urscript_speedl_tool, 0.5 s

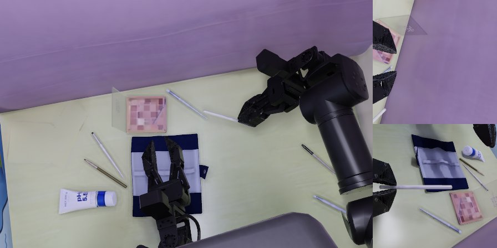R 147 1030 210, -60 73 -33, 1 42 91, 6. L -63 949 139, -19 36 91, 93 -24 28, 31. Camera 1127, 0 98 19, 100 0 0

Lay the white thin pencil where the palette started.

speedl(in_tool([0.094, -0.077, 0.072, 0.24, 0.50, 0.45]), a=5) # right
rq_move(255) # right
speedl(in_tool([0.001, 0.002, 0.000, 0.00, 0.00, 0.00]), a=5) # left
rq_move(169) # left
